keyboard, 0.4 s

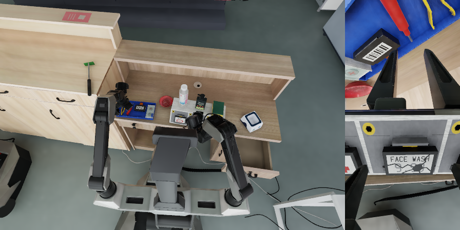R 151 1016 553, 15 64 75, 98 1 -20, 95. L -307 1023 699, 3 93 37, -70 -25 67, 30. Camera 1104, -1 86 51, 100 1 0

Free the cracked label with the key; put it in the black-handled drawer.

L> r1 i1 e33 j13
